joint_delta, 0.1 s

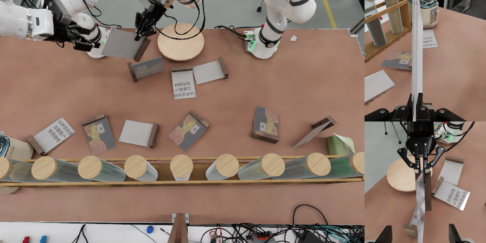R joints 27 -22 -17 -122 32 81 -114, 321 -320 457, -42 55 -72, 81 59 -2, 75. L joints -46 12 -30 -113 73 159 -80, 218 -187 356, 46 -63 -62, -81 -59 0, 7. Camera 874 19 1046, -35 0 -94, -1 100 0

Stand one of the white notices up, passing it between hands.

R501484499490509495497501 L500495500509505498499493
